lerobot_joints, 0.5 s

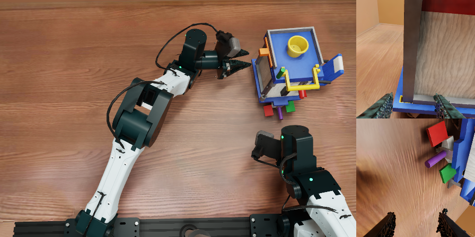R joints 11 47 17 -21 22 -77, 233 -273 84, 63 -28 -72, 73 -9 67, 35. L joints -28 152 104 36 57 6, 481 -173 95, 7 -99 -11, -100 -7 6, 33. Camera 18 46 899, 33 -1 -95, -3 -100 0
{"right_j1.pos": 10.6, "right_j2.pos": 46.7, "right_j3.pos": 16.9, "right_j4.pos": -21.0, "right_j5.pos": 22.0, "right_j6.pos": -76.8, "right_grip.pos": 39, "left_j1.pos": -28.1, "left_j2.pos": 152.0, "left_j3.pos": 104.0, "left_j4.pos": 36.1, "left_j5.pos": 57.1, "left_j6.pos": 6.1, "left_grip.pos": 37}

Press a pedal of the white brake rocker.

{"right_j1.pos": 10.6, "right_j2.pos": 45.5, "right_j3.pos": 19.2, "right_j4.pos": -19.9, "right_j5.pos": 20.4, "right_j6.pos": -78.1, "right_grip.pos": 39, "left_j1.pos": -25.6, "left_j2.pos": 145.3, "left_j3.pos": 96.7, "left_j4.pos": 39.4, "left_j5.pos": 60.2, "left_j6.pos": 6.8, "left_grip.pos": 37}
